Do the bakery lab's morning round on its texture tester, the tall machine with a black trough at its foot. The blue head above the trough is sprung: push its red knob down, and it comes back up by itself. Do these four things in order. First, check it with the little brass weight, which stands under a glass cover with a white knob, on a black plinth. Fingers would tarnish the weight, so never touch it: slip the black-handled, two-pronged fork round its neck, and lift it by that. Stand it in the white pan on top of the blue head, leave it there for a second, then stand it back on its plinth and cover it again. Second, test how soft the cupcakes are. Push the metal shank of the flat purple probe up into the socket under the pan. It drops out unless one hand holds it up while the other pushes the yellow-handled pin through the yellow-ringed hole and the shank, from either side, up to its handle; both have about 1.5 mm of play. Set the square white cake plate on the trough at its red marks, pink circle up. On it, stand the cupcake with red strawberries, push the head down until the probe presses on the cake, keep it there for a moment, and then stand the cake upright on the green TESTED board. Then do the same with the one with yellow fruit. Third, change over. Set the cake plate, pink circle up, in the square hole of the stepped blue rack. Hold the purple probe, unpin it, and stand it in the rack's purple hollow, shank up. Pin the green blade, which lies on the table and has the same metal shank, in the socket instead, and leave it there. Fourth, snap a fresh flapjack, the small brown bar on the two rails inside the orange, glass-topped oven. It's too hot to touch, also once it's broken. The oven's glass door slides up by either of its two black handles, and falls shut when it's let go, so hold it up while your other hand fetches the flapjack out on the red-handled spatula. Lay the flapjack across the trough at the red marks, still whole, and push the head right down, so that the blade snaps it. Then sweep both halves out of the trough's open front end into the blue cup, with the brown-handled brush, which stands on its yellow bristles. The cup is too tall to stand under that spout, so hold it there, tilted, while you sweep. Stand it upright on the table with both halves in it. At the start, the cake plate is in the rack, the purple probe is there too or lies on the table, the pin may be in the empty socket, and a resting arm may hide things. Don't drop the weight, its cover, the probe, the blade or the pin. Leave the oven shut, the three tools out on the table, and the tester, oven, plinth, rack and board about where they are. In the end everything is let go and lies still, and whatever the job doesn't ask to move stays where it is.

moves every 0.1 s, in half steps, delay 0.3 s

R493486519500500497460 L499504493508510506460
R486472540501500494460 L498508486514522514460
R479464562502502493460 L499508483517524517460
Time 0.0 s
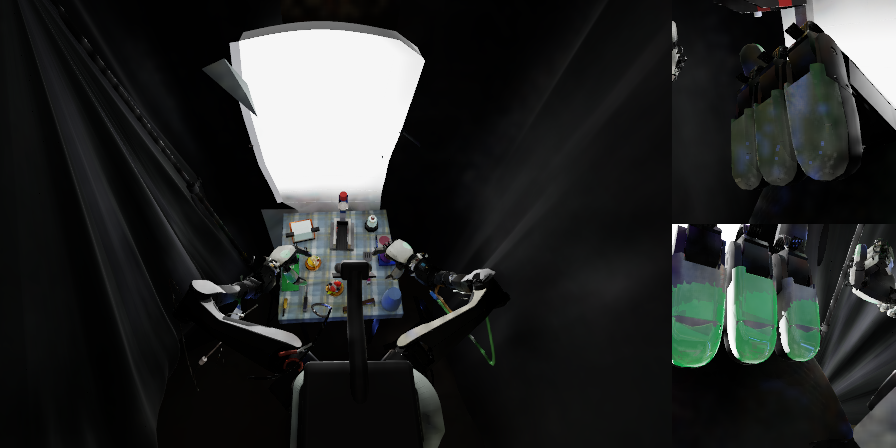C557 R546797390419554477544529415095 L469784379594534492510495599095

R479466572502506490469 L497508487516522516461
R481472568501506492481 L498506488512518511473
R477478566498506491491 L498506488510518512485
R476482572497510490500 L498508488512518514500
R476484575498512488500 L498506488513518513500
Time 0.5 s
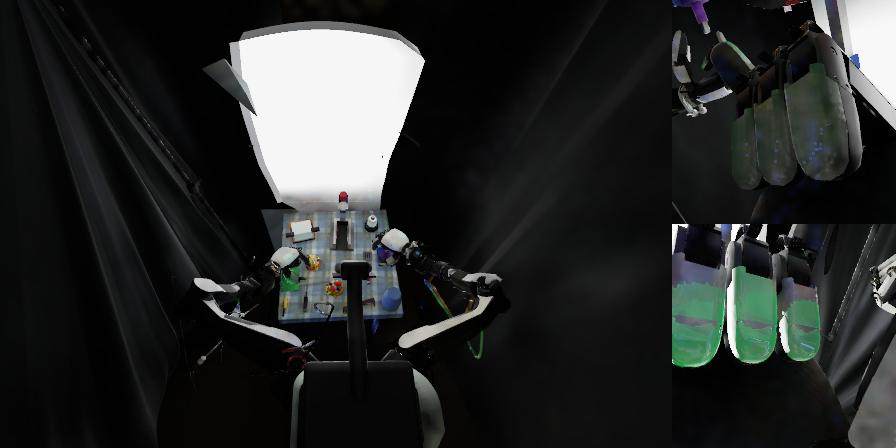C557 R542790400422559478545527415044 L469785376588545482527486595040

R479488575495514488500 L498506488513518513500
R480490576493516485500 L498508488513518513500
R485492575494518484500 L498506488512518511500
R486492577494522484500 L500508487513520513500
R490494579492526484500 L498510486516524516500
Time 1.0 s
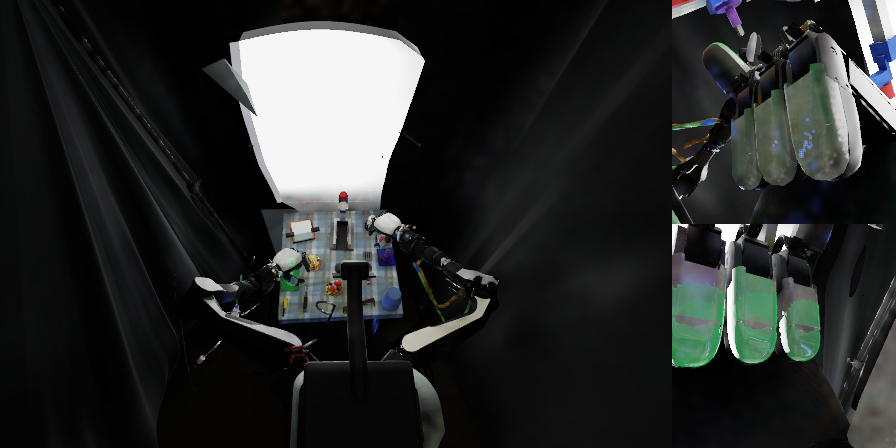C557 R537786418427566483538519409039 L469787372578557473545479587031

R491496557494518490500 L498508488512516511500
R494496552494520490500 L499506490513518513500
R502496558493526485500 L500508484516524516500
R511496563493534480500 L502510480518528519500
R510494559495532481500 L503508482520526517500
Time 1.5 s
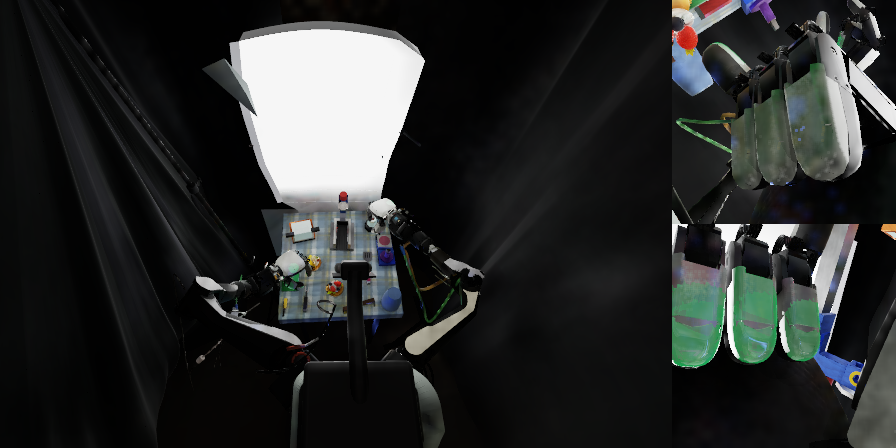C557 R537784433433574492524510403039 L468788369566568468561476576031

R511500548493532482500 L502508483520526517500
R513506541492532484500 L502510480517528517500
R515520527492528484500 L502512480517528517500
R512534514492524484500 L502512483520526517500
R504526505494512490500 L503512482520526517500
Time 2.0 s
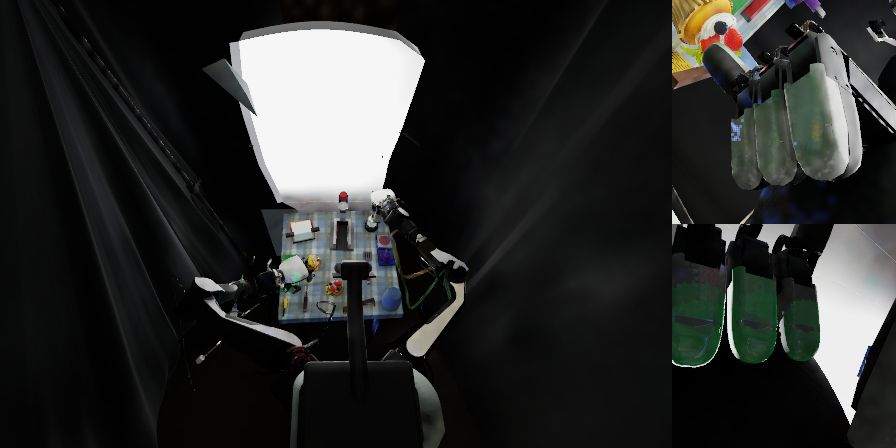C557 R542784446445583504497503400039 L468791365547582467580476554031

R497516500496504495500 L502512480520528517500
R496504501 L502512480520528517500
L502514480518528519500
L503516479517528517500
L505518481518526516500
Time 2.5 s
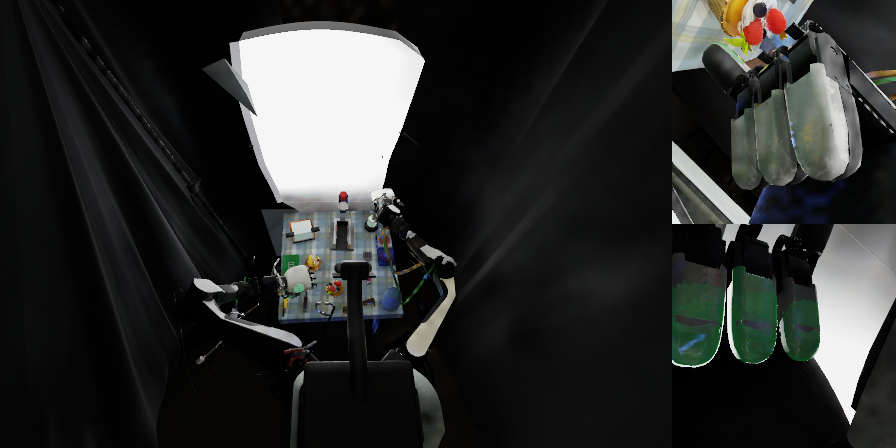C557 R544787447451587507487500401039 L468794360528592473593481532031

L503520482518526516500
L502522480514524517500
L502518483510516512500
L504516489506510508500
L502516490504508505500
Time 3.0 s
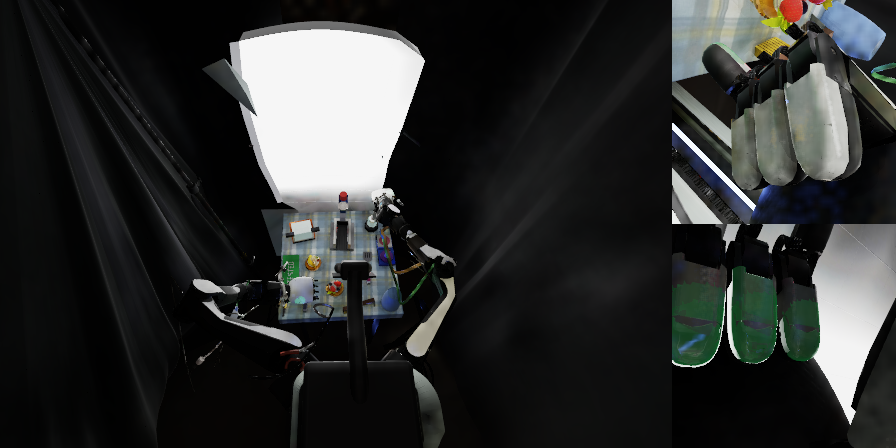C557 R544787448451587507486500401039 L467797356509598484599492507031

L502518493504508505500
L501518494504506505500
L502518496504506505500
L502516496504506505500
L503510497
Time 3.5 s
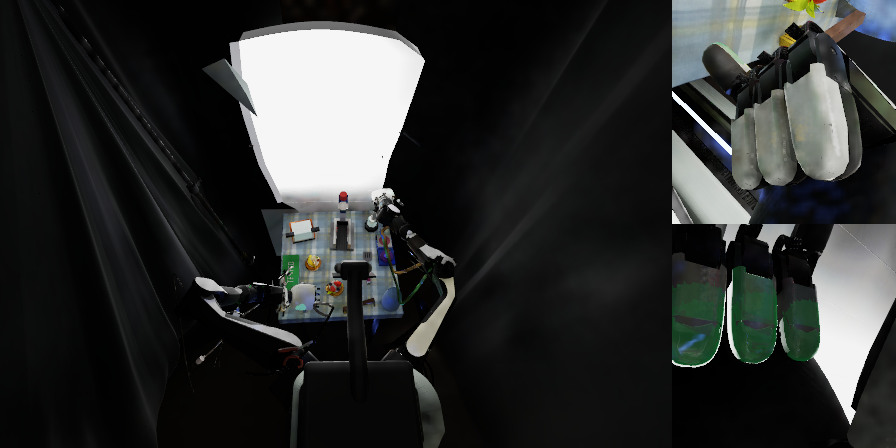C557 R544787448451587507486500401039 L468801353502599489600497498031

L502504499
hold
hold
R496514501
R493524504
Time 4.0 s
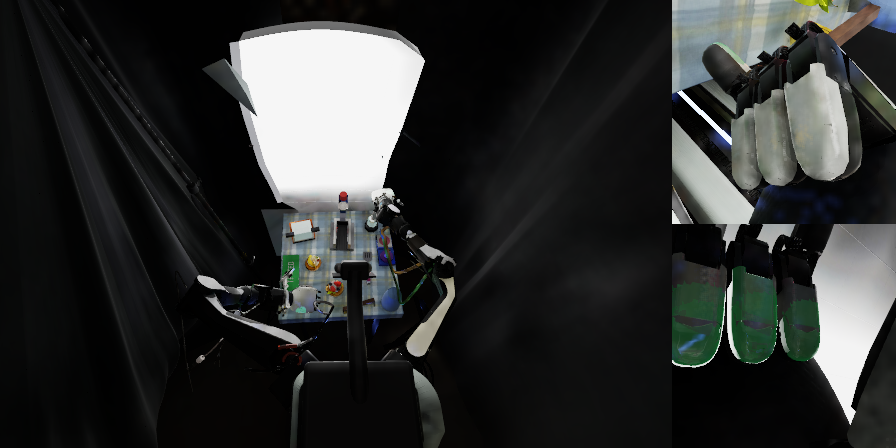C557 R544787448451587507486500401039 L468803353500600491600500495031

R493524501
R493520501
R493518501
R496518501
R497514500
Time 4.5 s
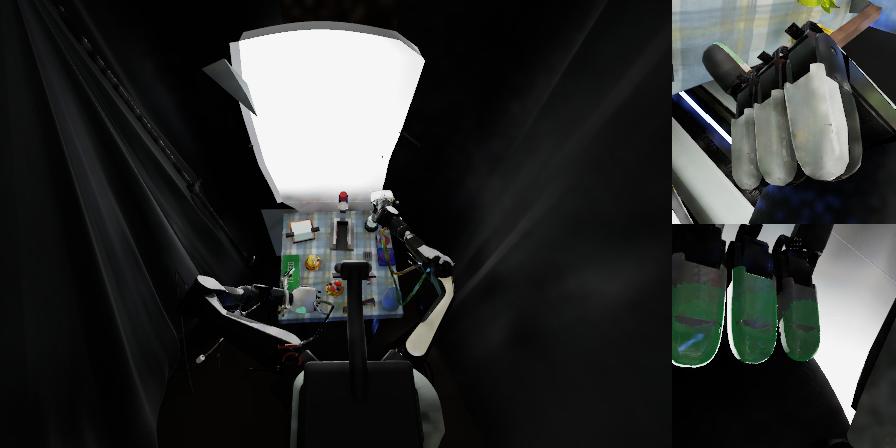C557 R542791448451587507486500401039 L468803353499600491600500495031

R496512501
R496514501
R496516501
R497512500
R498506501502498499463
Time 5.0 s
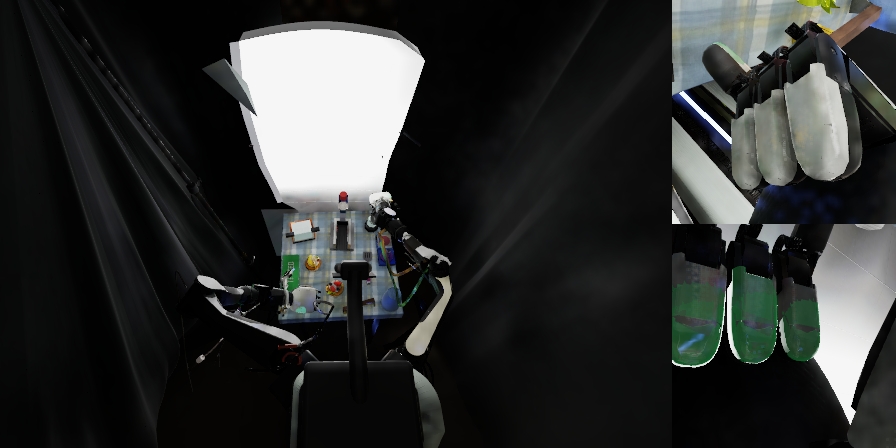C557 R542794448451587507486500401039 L468803353499600491600500495031

R500500500502498499463
R502500499502498499476
R502500499500500500489
R500500500500500500489
R500500500500500500489
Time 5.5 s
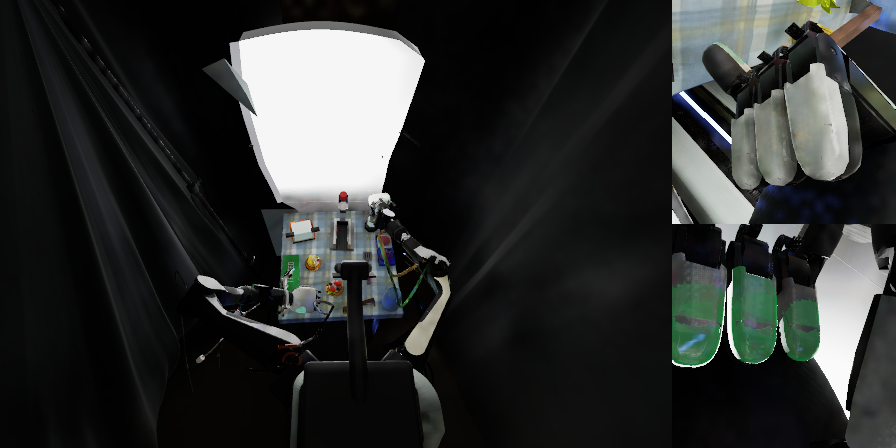C557 R541795448451587507487500401015 L468803353499600491600500495031

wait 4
R500482500
R501462502
R500448500
R501440502
R482452497507490505490
R465462493511478507490
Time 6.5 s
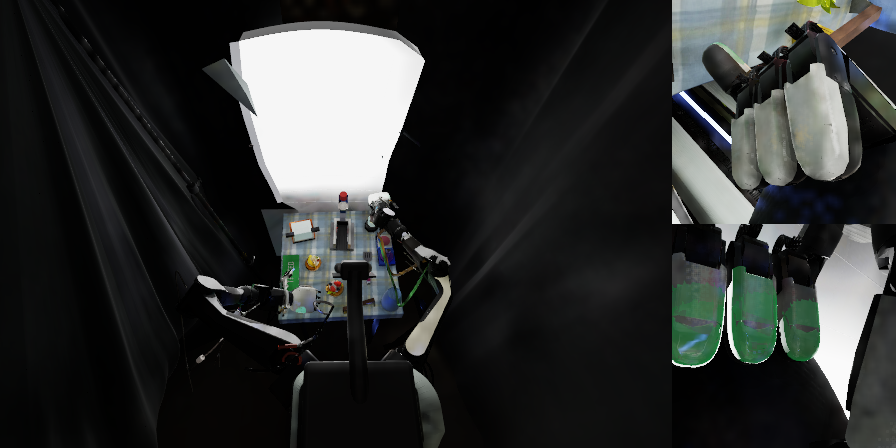C557 R541791448452587506487500401015 L468803353499600491600500495031

R458484475509466505490
R460500461507462502490
R468510449507462502490
R477514441507462502490
R488512432506462501490
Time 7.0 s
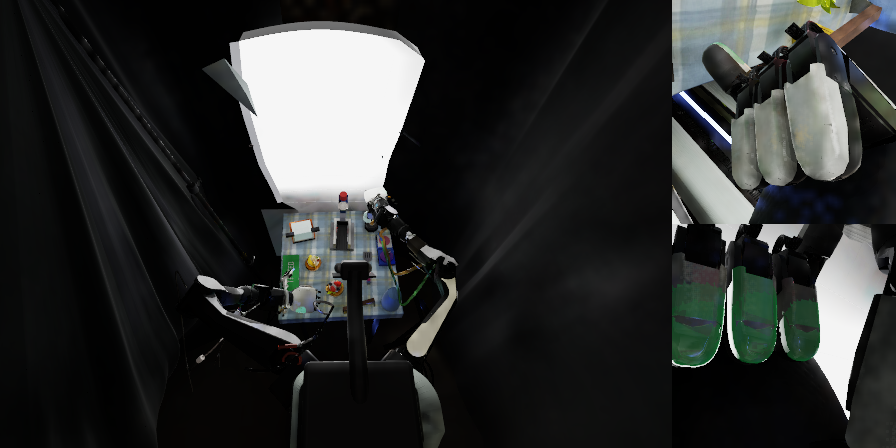C557 R533784444448586502507506400015 L468803353499600491600500495031

R495510426506462501490
R502504452503478503490
R510504450503480503490
R513504440504474502490
R511502439504476502490
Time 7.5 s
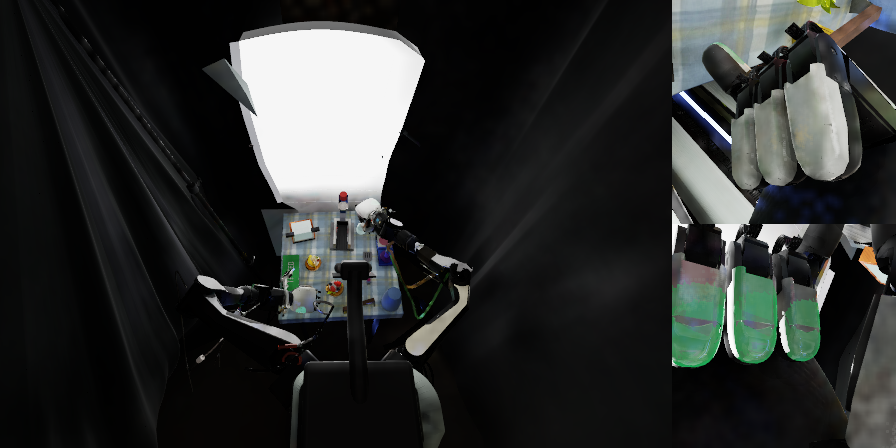C557 R528787431448585490534510406015 L468803353499600491600500495031

R517502436503478500490
R525500433504478502490
R527500426504476502490
R535502426501480502490
R541502427502484499490
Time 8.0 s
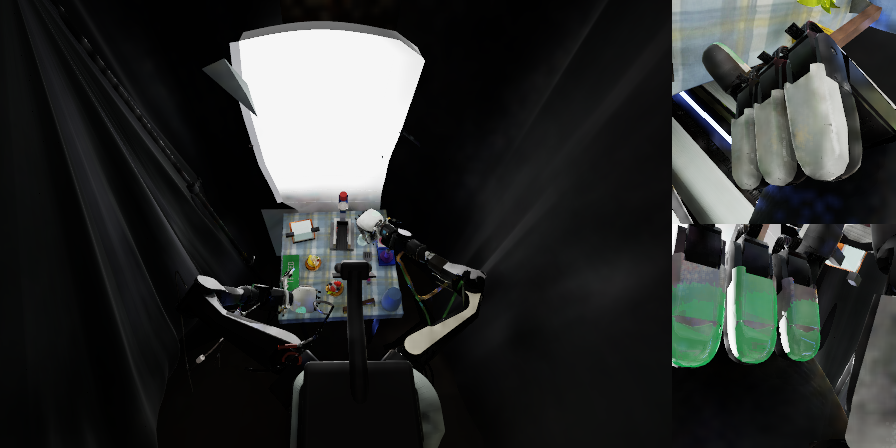C557 R529788417450585483551513415015 L468803353499600491600500495031

R545502429502484499490
R530500454500492500490
R535504461499494496490
R543508451498492494490
R547512437498488494490
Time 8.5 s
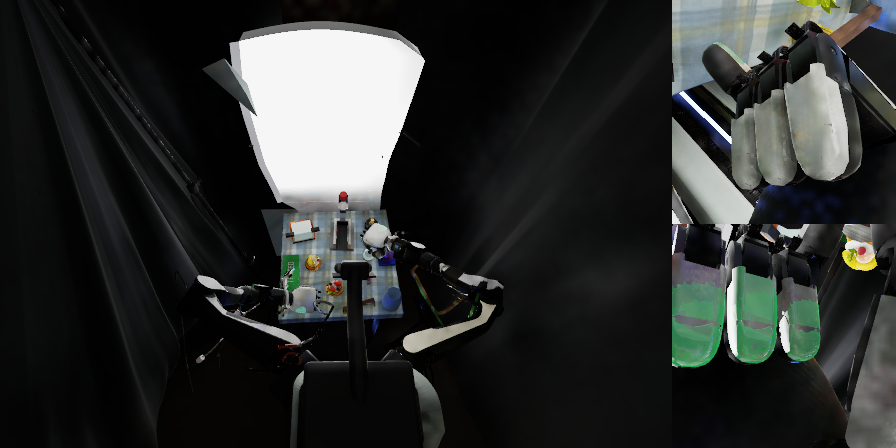C557 R536789399453585476565514425015 L468803353499600491600500495031

R536508462499494496490
R539514465495498494490
R540520464492496491490
R538526458492494491490
R534518472495498491490
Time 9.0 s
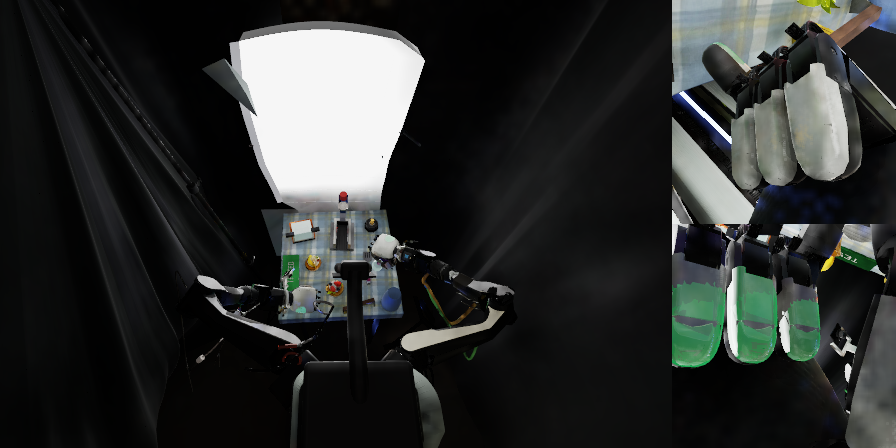C557 R544792390458587472570510429015 L468803353499600491600500495031

R522520479493500495490
R513522487
R508524491496498498490
R506522492
R502518496
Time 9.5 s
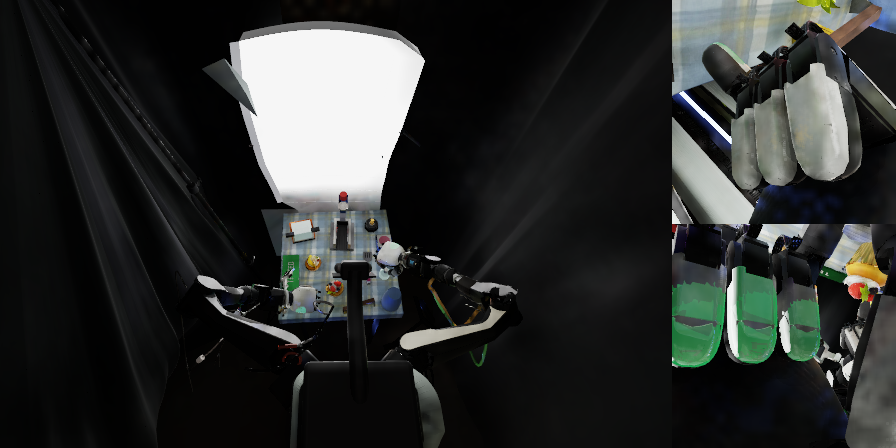C557 R551797383465587466572503431015 L468803353499600491600500495031

R500512497
R500512497
R500514500
R500516500
R498510501497500500525
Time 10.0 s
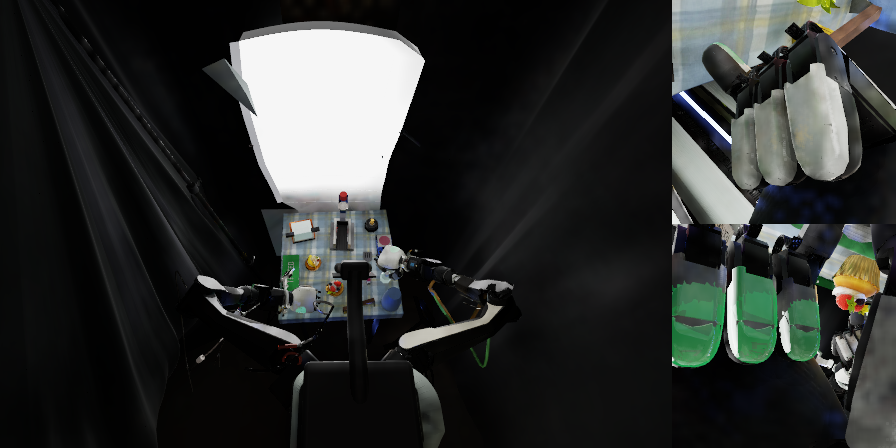C557 R552801382466587465572501431015 L468803353499600491600500495031

R498504501497500500525
R500502503502500499520
R501502502502500499512
R500500500500500500509
R500502500500500500507
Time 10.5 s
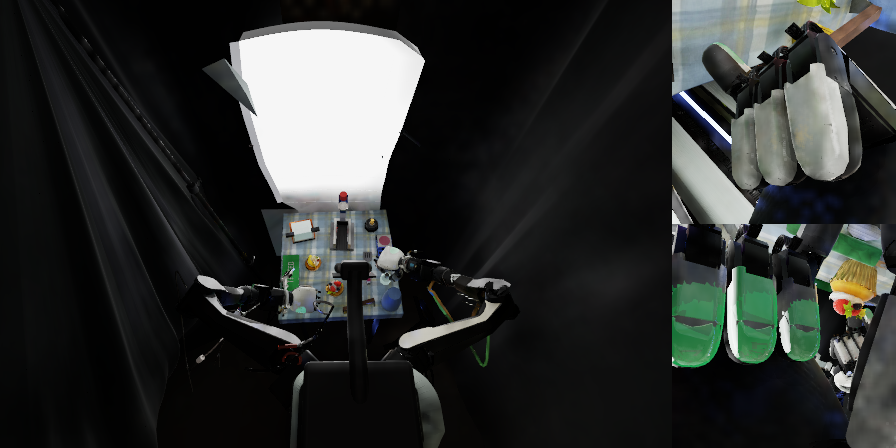C557 R552803381465587464573500431024 L468803353499600491600500495031

R500500500500500500506
R500500500500500500505
R500500500500500500505
R500500500500500500505
R500500500500500500505
R500500500500500500505
R500500500500500500505
R503482503500500500505 L500514500
R505468506500500500505 L497524500
R509470511504500499505 L499524496
R511472509 L499522498
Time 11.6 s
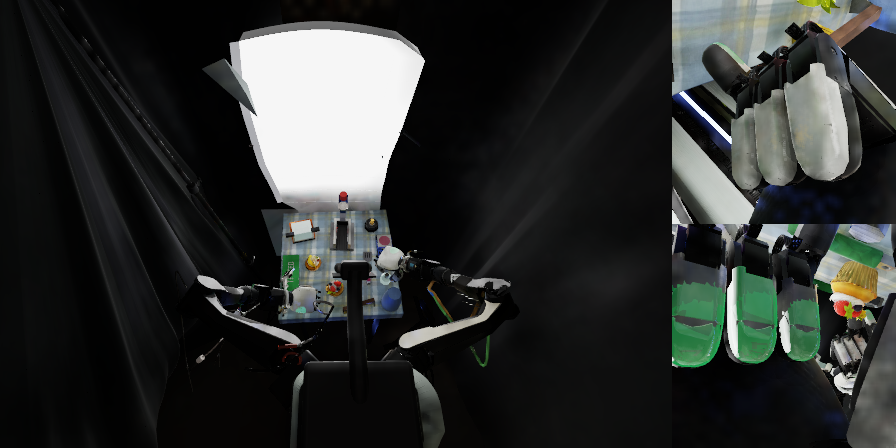C557 R551803381466587464573500431030 L468803353500600491600500494031

R508476506 L500520500
R505476506 L499518498
R505480506 L500516497
R505486503 L499512498
R504492502 L502512499
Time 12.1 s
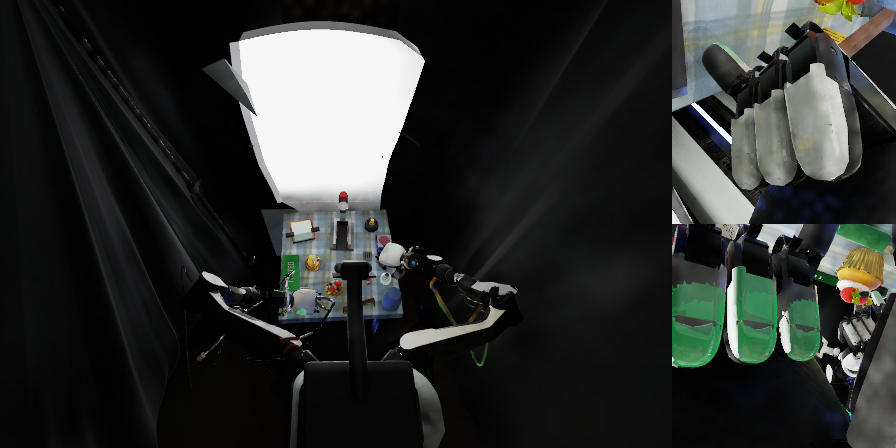C557 R553797383466587464573500431030 L468808353499600492600500494031

R503496500 L500514500
L499516498
L499512498
L499508498500498500471
L500504500500498500471
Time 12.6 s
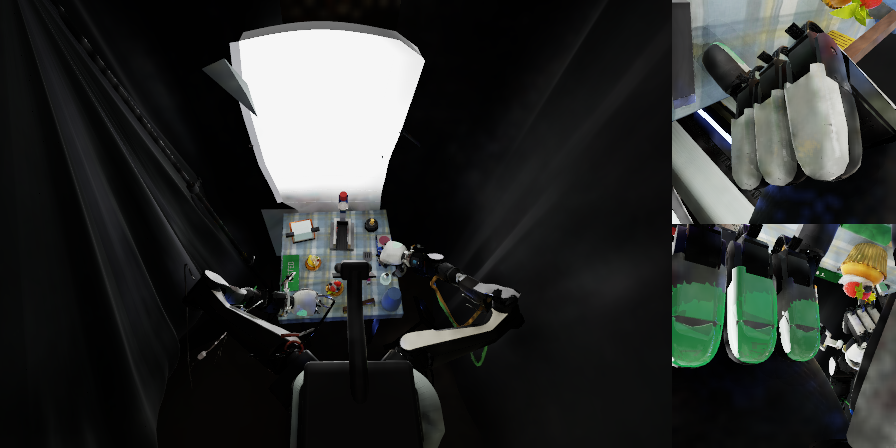C557 R553795383466587464573500431030 L468811353499600492600500494031

L500502497499498498482
L500500497500500500490
L500502497498500501491
L500500500500500500491
hold
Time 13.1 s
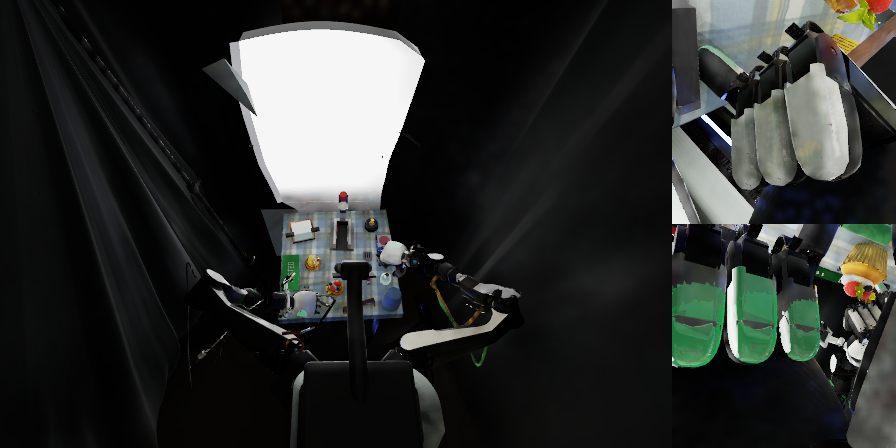C557 R553795383466587464573500431030 L468812353500600492600500495013

hold
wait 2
R505482522505504503540 L500482500
R508464540511506507540 L501462502
R514456561515508508540 L503450510506500498491
R519460570516510507540 L507446520510500497491
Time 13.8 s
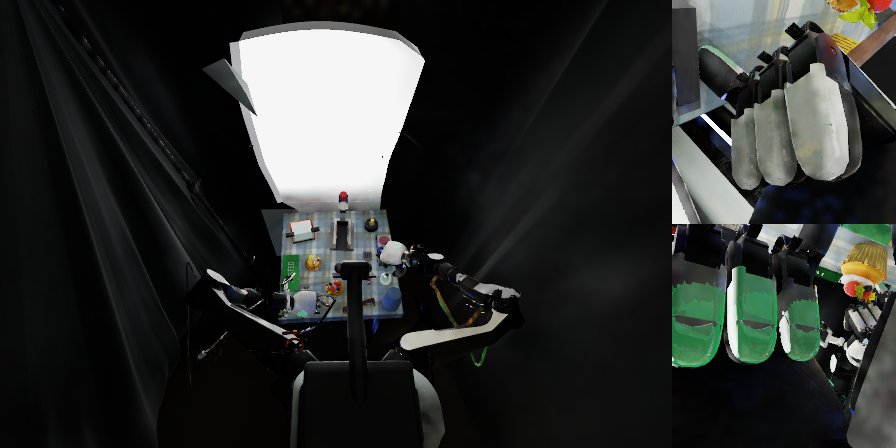C557 R553794384465587465572501431038 L467812352499600491600500495013

R517464567514508507533 L507454520510498497491
R515474568511508507523 L516448528515498493491
R516482572509508505514 L522442536518498490491
R517488574508508504509 L528438539518498487491
R519498576507508502507 L529438538520498486491
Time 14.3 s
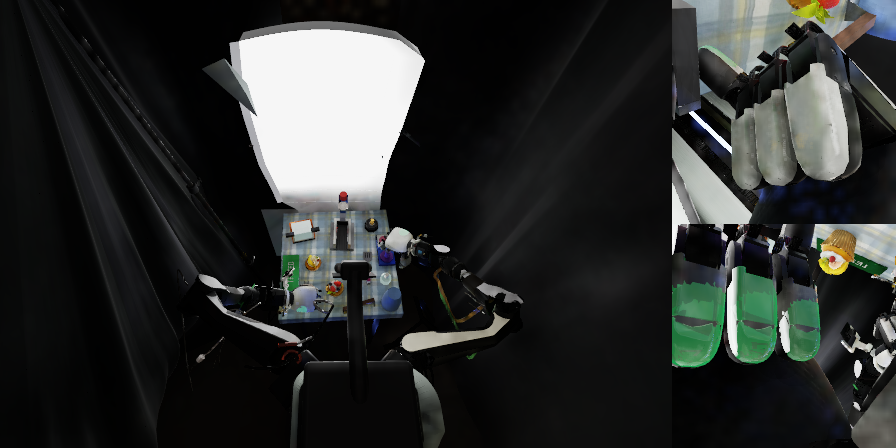C557 R556785397458588476567512427082 L469803355501600495600499496013

R517510577504508499506 L531438537520498486491
R516516575502508499505 L532436536518500485491
R515526574500506497505 L532434536520500483491
R515536571499506496505 L532434536520500483491
R515540568498506494500 L534434531519500482491
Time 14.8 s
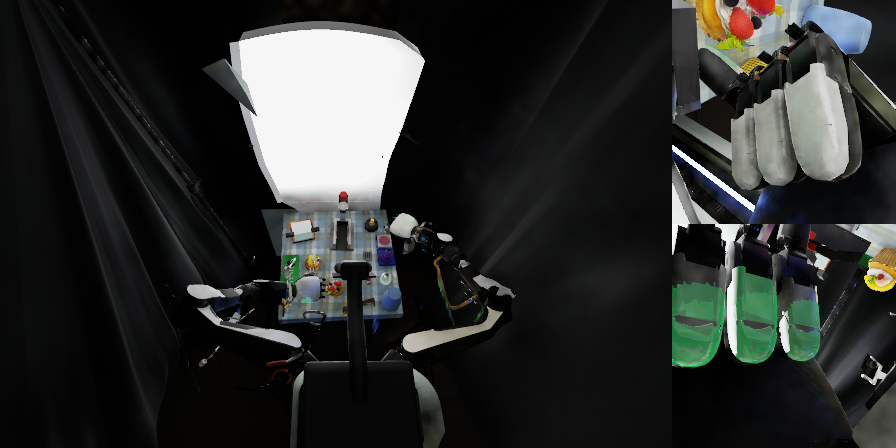C557 R563785415456588485561517422089 L476788365513598512599488497013

R514546564496508493500 L534434529519500482491
R514548564498508491500 L536434525519502482491
R514550561496508493500 L536432525517502483491
R515550558498510491500 L536430525519502482491
R516550557499512490500 L535430523519502482491
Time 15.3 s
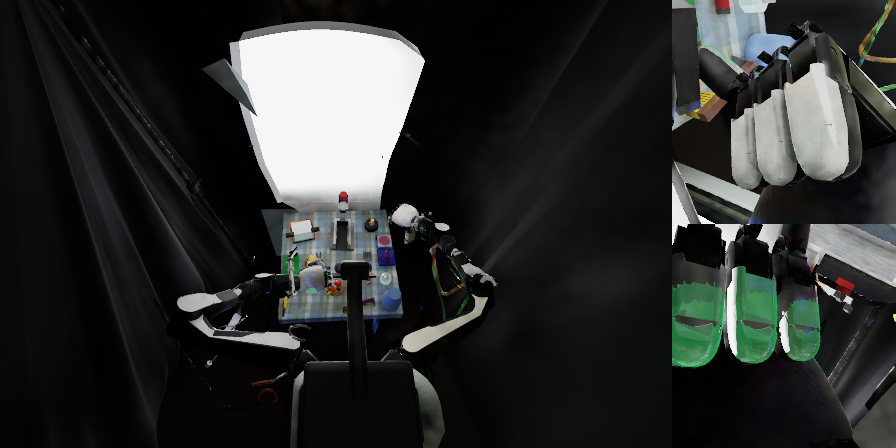C557 R568792431459590487555514418089 L484773372526593526597475493013

R515550555498512491500 L535432520516504482491
R514542548499512493500 L537430516516504482491
R515534540501510492500 L537428516517506480491
R511530532499508493500 L534430516517506480491
R504520520499506496500 L537432513516506482491
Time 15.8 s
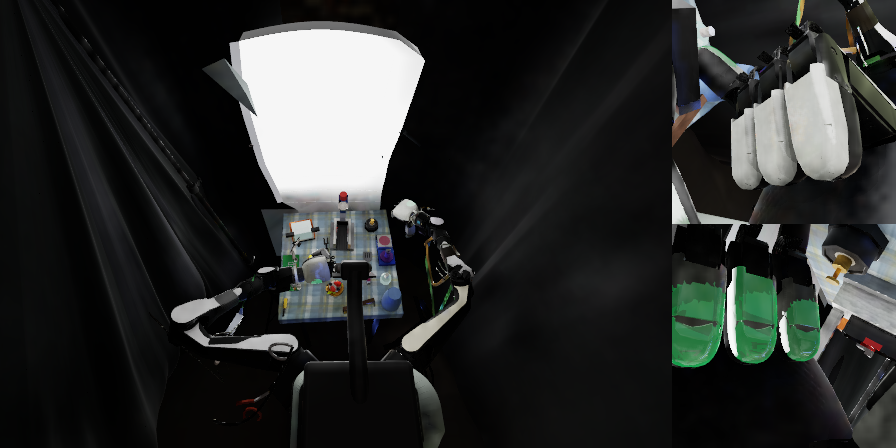C557 R574802444464593491547510412089 L492757377540584538592462487013

R496512508 L537430513516506482491
R496506501 L540430511516508482491
R497504500 L543432511514510483491
L546434511516510484491
L547436510514510486491
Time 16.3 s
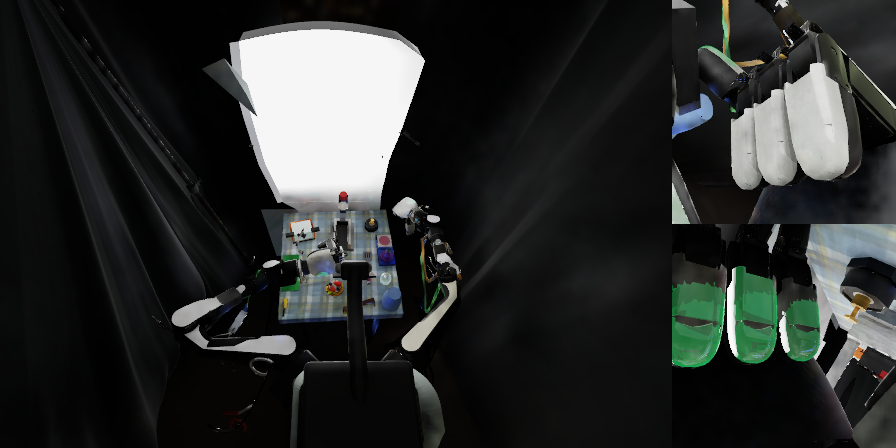C557 R576805448466594492544508410089 L500743380552573545585452478013

L555448516509514489491
L565456521508516494491
L566460526507514496491
L570478530501512502491
L570496538498510507491
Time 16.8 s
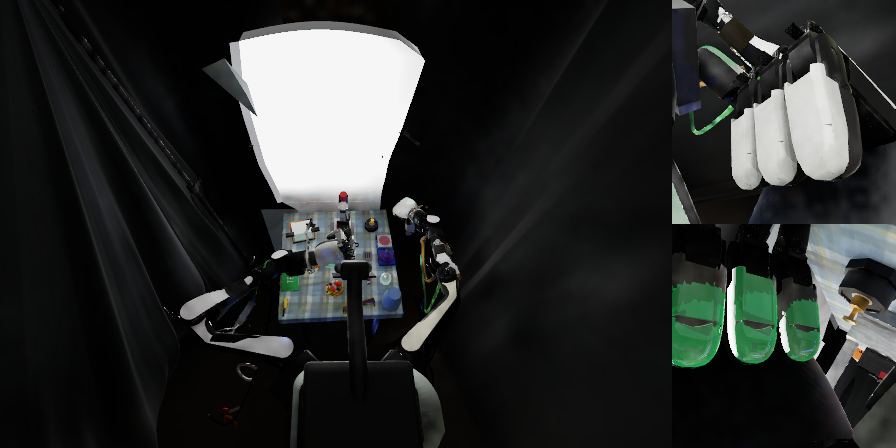C557 R576805448466594492544508410089 L511729383564562546577446466013

L570504540498510510491
L567514543495506512491
L563522544493504514491
L560528544492502515491
L554534543490500516491
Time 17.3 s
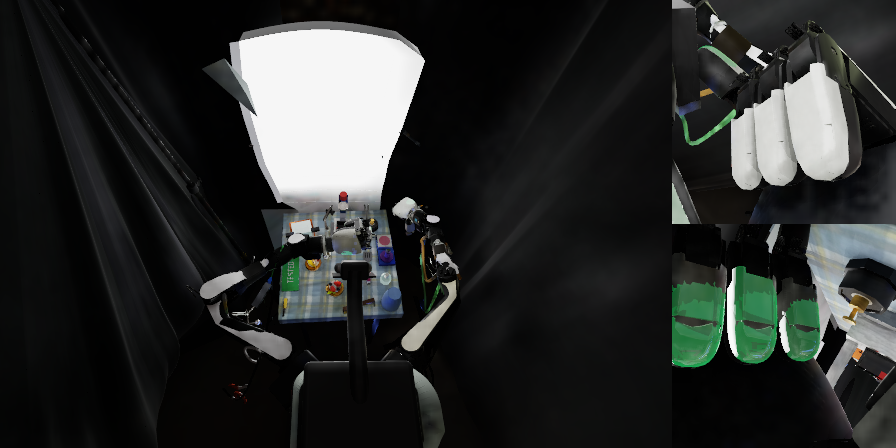C557 R576805448467594492544508410089 L525728391564566539576449461013

L551540543488498517491
L551542543488498517491
L536524527495498512491
L532530526492496512491
L533542530487494516491
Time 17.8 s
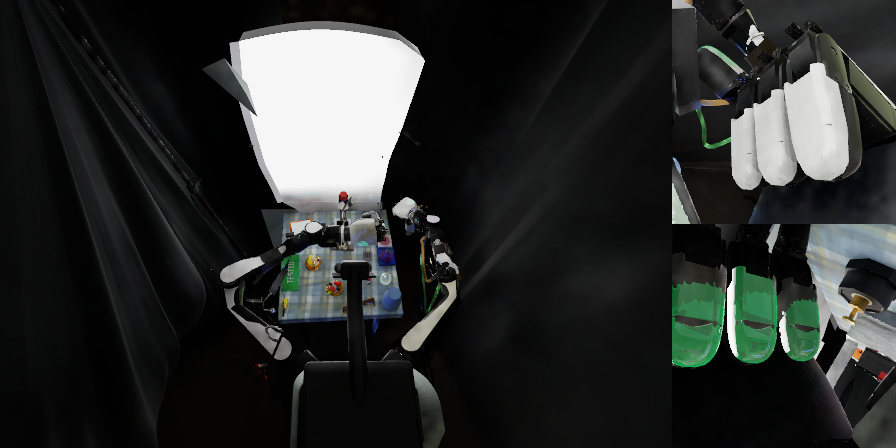C557 R576805448467594492544508410089 L537737401554578531583456466013

L537546535488494517491
L537554535488490517491
L535560533484488518491
L532554526486490517491
L528554524487490516491
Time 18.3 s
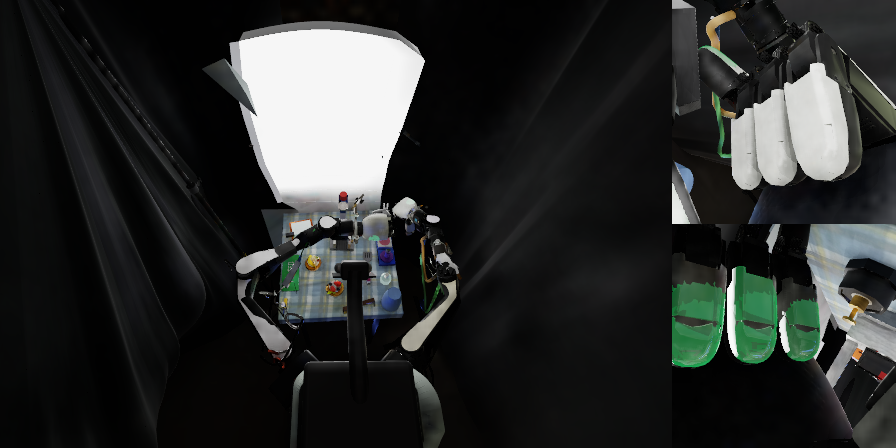C557 R576805448467594492544508410089 L544747408542587525590464474013

L526560522484488516491
L521556519487488513491
L518558516487486513491
L516566513484484516491
L514560514487486513491
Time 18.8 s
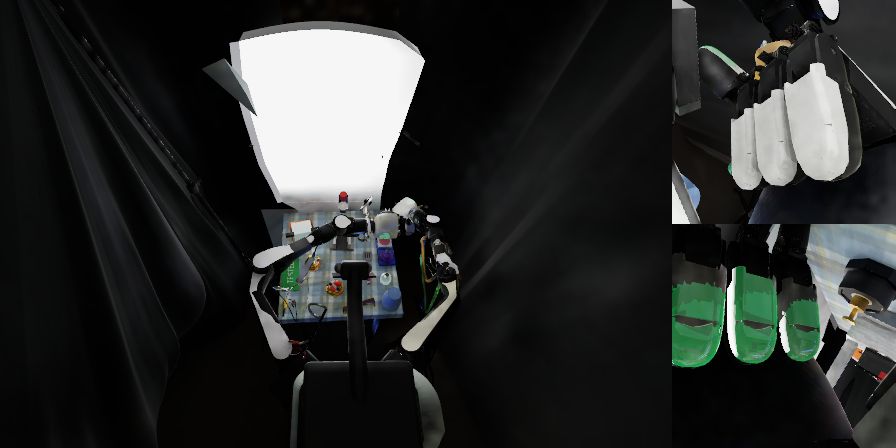C557 R576805448467594492544508410089 L550763414525596514596476489013

L510562512489488512491
L508568509486484512491
L503564510487484513491
L501568507489484512491
L499566508491484511491
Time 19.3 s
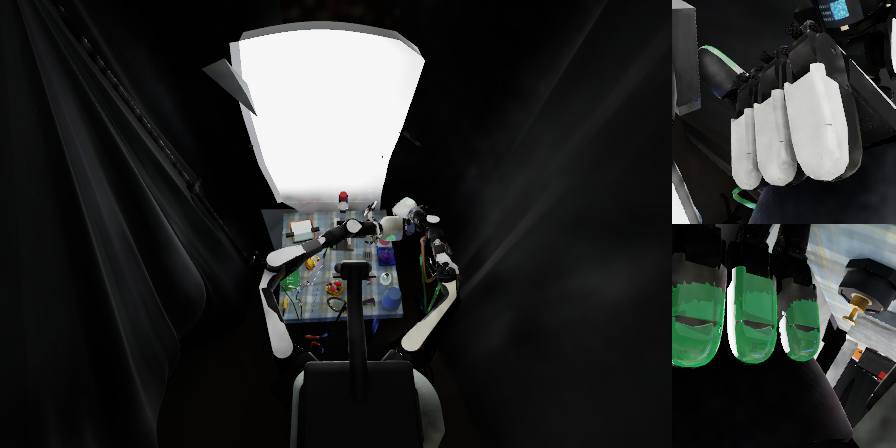C557 R576805448467594492544508410089 L552778417514599503599486505013

L496564508491484511491
L498544507494490508491
L498532510497490505491
L495526512497490503491
L493526514498490504491
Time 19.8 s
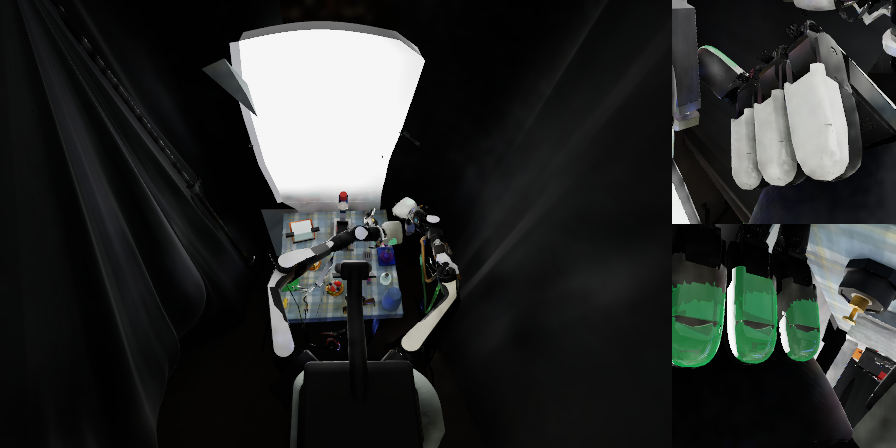C557 R576805448467594492544508410089 L551793418505600495598496517013

L492526509497492505491
L494520508498494504491
L498508504
L498500510
L497496515
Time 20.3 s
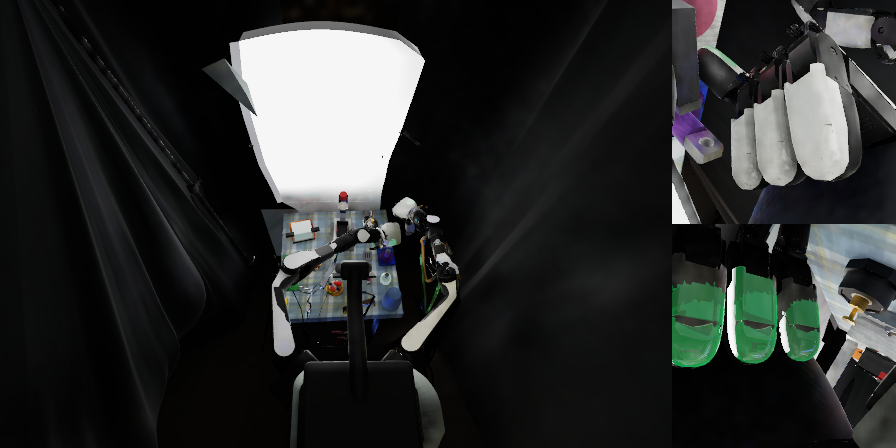C557 R576805448467594492544508410089 L549800420502600491597500525013

L497496518
L497496518
L497496515
L499496508
L501494504
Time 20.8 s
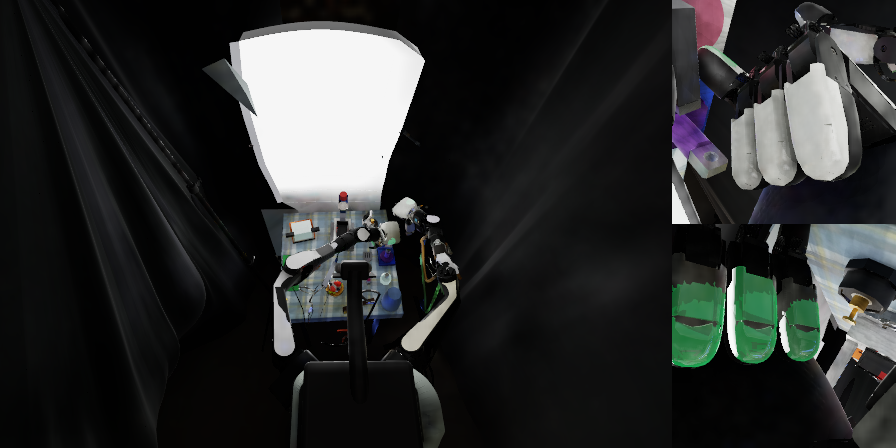C557 R576805448467594492544508410089 L549801422502600492597501526013

L501494502
L501494502
L501494504
L500496503
hold
hold
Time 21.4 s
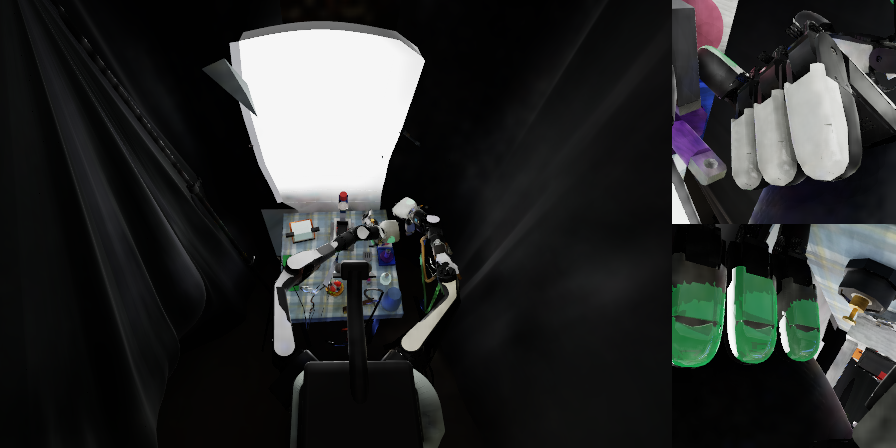C557 R576805448467594492544508410089 L548800423502600492597500526013

hold
L497500505
L495502512503502500491
L493502516
L492504515500502500491
L492504515
L493502516500502500491
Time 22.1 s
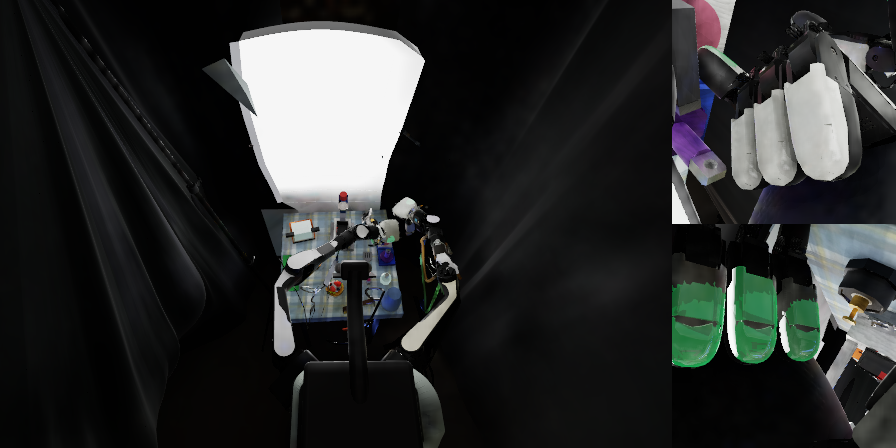C557 R576805448467594492544508410089 L548800425502600493597500525013

L494500518
L496500517
L497500515
L499500514
L499500514
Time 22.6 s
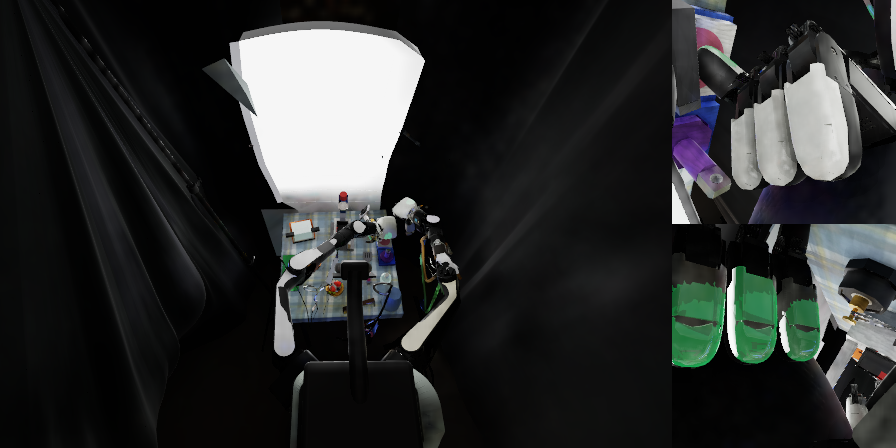C557 R576805448467594492544508410089 L546800429501600494597500523013

L497500513
L499500508
hold
hold
hold
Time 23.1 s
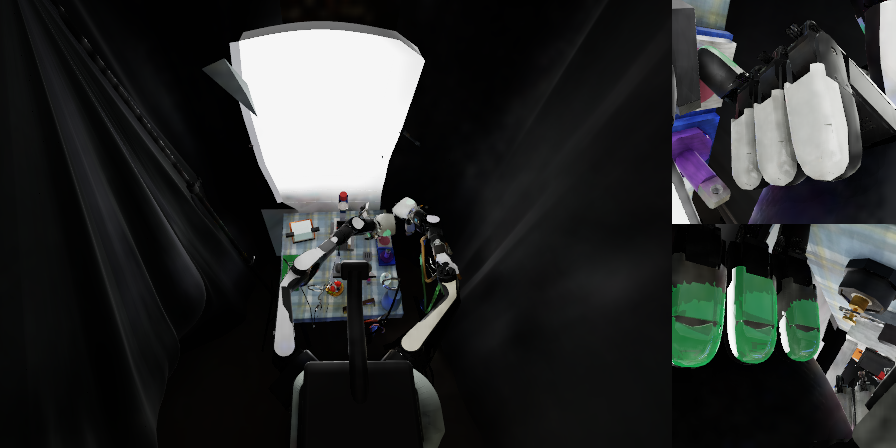C557 R576805448467594492544508410089 L545800432502600494597500524013

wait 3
L498492501
L496484501
L497470503
L497462503
L502444499
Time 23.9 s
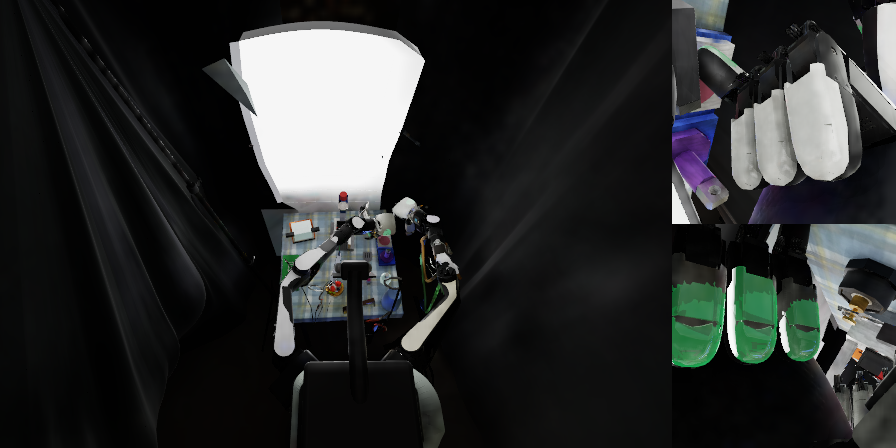C557 R576805448467594492544508410089 L545799433502600493597500524013

L503432495
L504416492503506500491
L502408490503508500491
L497404487503508500491
L491404486503508500491
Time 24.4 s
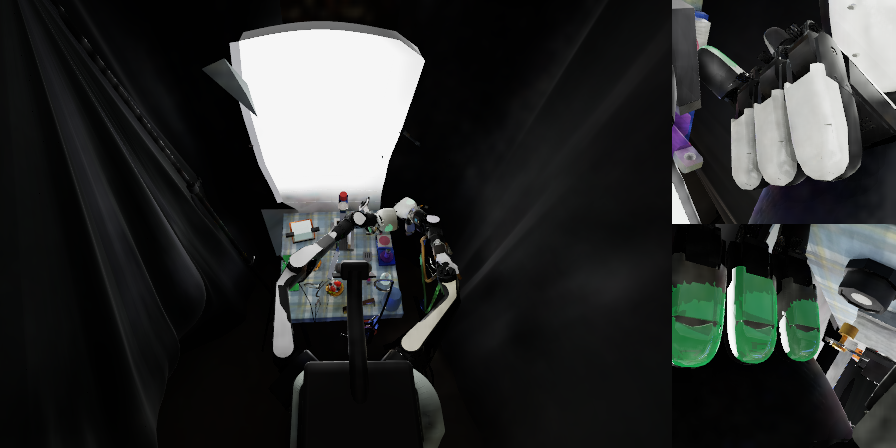C557 R576805448467594492544508410089 L546789431501600492597501523013

L482408481503510500491
L473410481503510500491
L463414481503510500491
L458418481502508499491
L448424478500508500491
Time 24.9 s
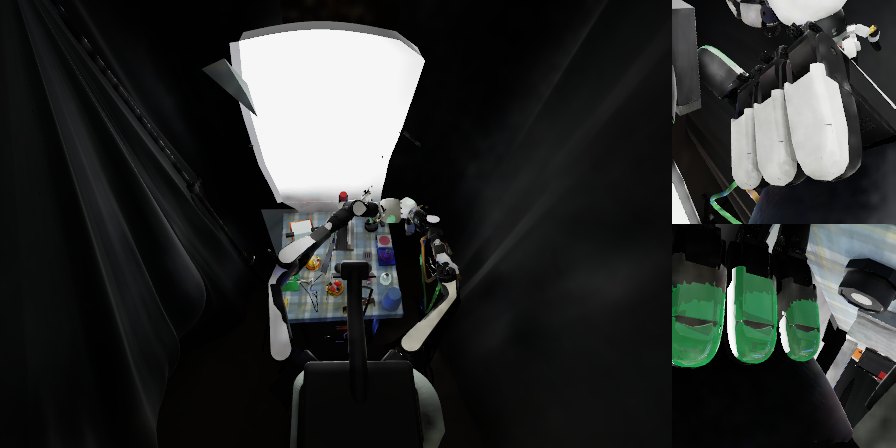C557 R576805448467594492544508410089 L544765426500600492599501515013

L440428478500508500491
L431434477500510500491
L427438478502508499491
L424450480500508500491
L425460482500506500491
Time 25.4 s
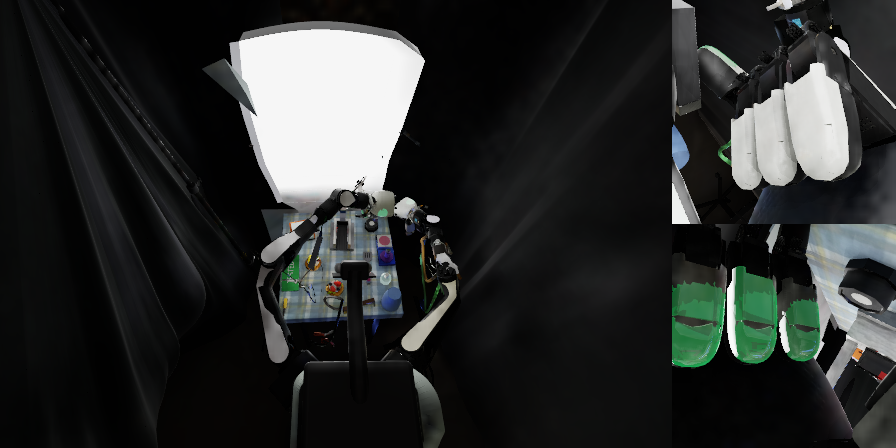C557 R576805448467594492544508410089 L535748421500600492600501508013

L440474487500504500491
L444482489500504500491
L447488490
L453488487500504500491
L458490491
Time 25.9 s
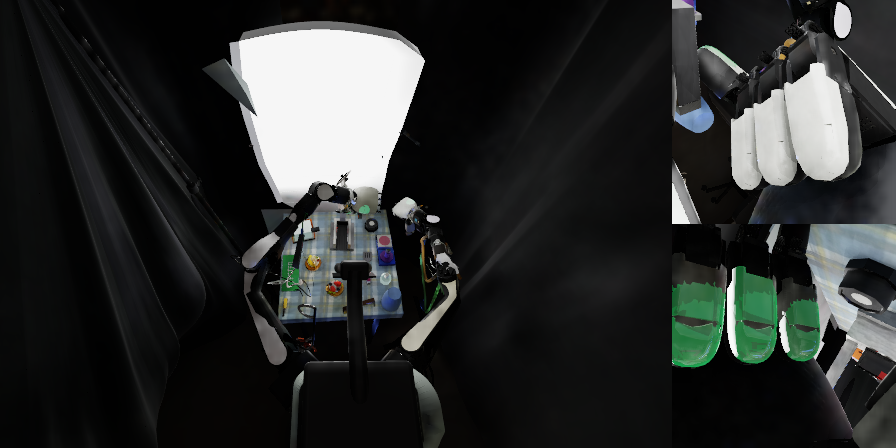C557 R576805448467594492544508410089 L519738417499600492600501502013

L473494496
L479500497502502499491
L481504495
L482504494
L482504497
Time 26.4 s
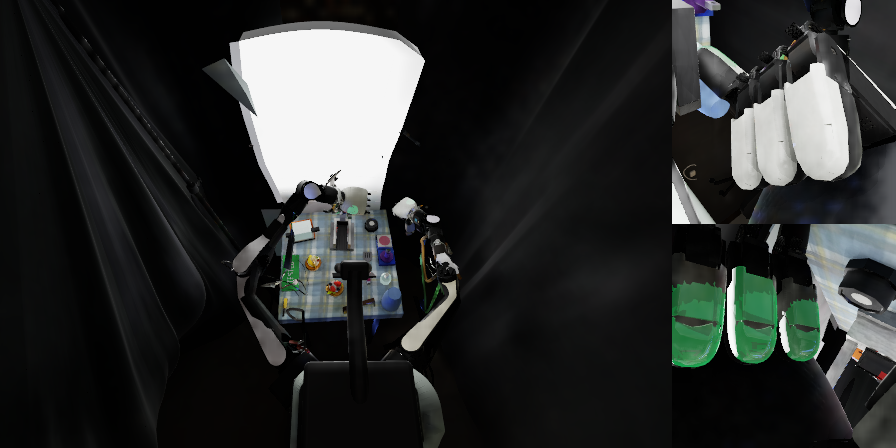C557 R576805448467594492544508410089 L511736415499600492600501500013

L482502497
L483502496499502498491
L483502496
L489502499
L493500501
